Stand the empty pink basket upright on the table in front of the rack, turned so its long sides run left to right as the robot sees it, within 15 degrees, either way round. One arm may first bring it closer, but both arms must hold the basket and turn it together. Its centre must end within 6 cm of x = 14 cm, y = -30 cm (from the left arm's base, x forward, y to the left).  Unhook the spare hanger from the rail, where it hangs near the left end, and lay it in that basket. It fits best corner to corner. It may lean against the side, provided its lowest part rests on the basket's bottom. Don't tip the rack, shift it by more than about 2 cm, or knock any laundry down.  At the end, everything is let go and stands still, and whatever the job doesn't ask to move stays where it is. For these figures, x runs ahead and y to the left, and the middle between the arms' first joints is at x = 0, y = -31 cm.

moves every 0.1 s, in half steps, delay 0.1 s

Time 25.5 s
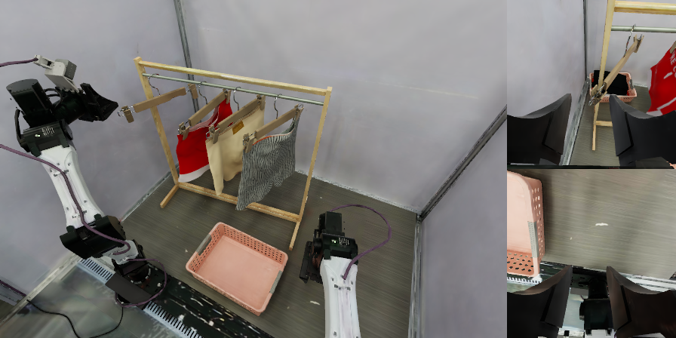C544 R548684324506596526596502470050 L394591420530501596596498471054

R509486507507504495500 L498504504
R510488505506504497500 L498504502
R510488505506504497500 L498504502
R508488505506504497500 L509510515498506502500
R508488505506502497500 L523514528496512504500
R507488507506502497500 L539524548491520505495
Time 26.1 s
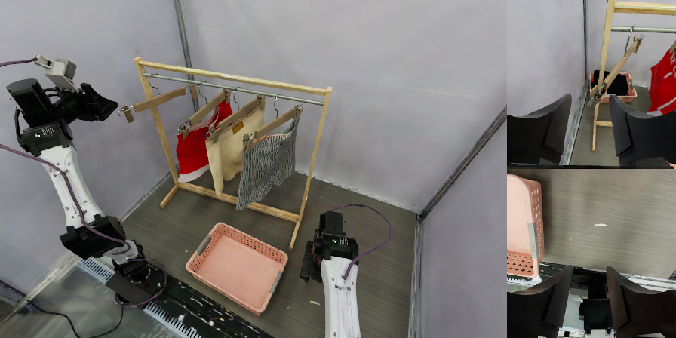C544 R548683324507596526595502470050 L395591421532501595595497469054

R507488507504502496500 L550530563489524509495
R507488507504502496500 L533530554489516507500
R507488507504502496500 L533536554487514509495
R508490505504502496500 L535538554485516509495
R506490505504504496500 L534530544489514509500
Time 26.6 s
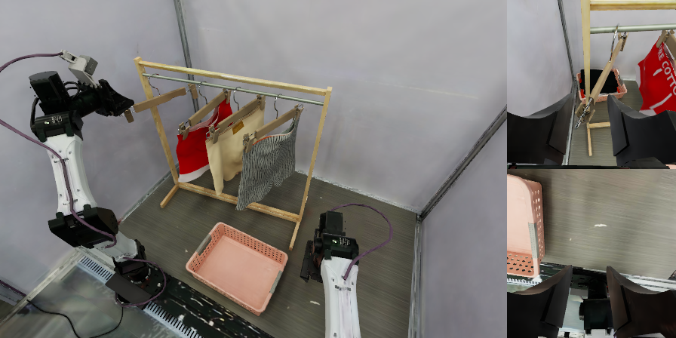C544 R548683324507596527595502470050 L405594431546506589589499454045

R506490505504504496500 L539538548485518509495
R506490505504502496500 L536544546483516508495
R506490505 L533534535487514509500
R506490505 L531538533487516509495
R506490505 L526540525487514509500
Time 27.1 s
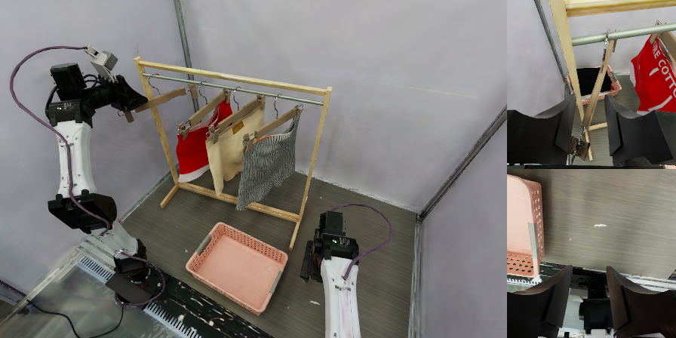C544 R548683324507596526595501470050 L413599440556513582583499444040

R506490505 L524532521489514509500
R506492505 L526534517489516507500
R504492504 L525534513489516507500
R504496502 L523532508489516505500
R502498502 L524528504489516505500
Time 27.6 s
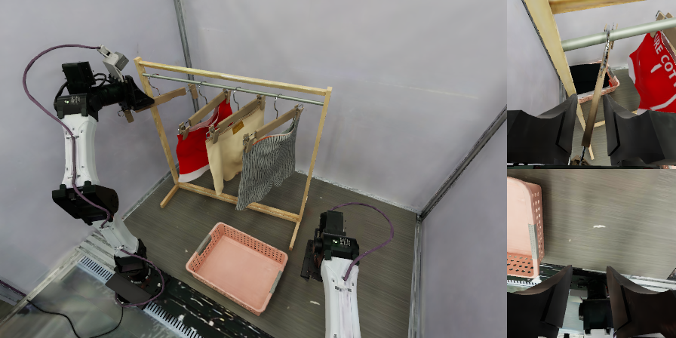C544 R549682324508596528595501470050 L416602444561518577579500438037

L518524500492514503500
L520524500492514503494
L520526500492514503494
L522524502492516503495
L520524502492512503500
